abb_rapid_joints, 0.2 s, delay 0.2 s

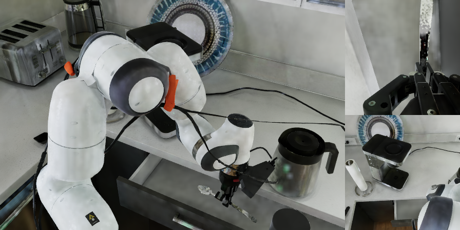R joints -54 12 -7 -144 6 155 -115, 406 217 -41, -1 -2 -100, -66 -75 2, 11. Camera 193 -501 909, 4 78 -63, 100 -5 0
MoveAbsJ [-54.1,12.1,-6.7,-144.0,5.6,155.4,-115.1], vmax, fine, tool0;
g_MoveTo 10.9;

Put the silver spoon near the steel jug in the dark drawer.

MoveAbsJ [-57.5,26.9,-2.1,-142.0,10.3,168.7,-119.5], vmax, fine, tool0;
g_MoveTo 0.5;
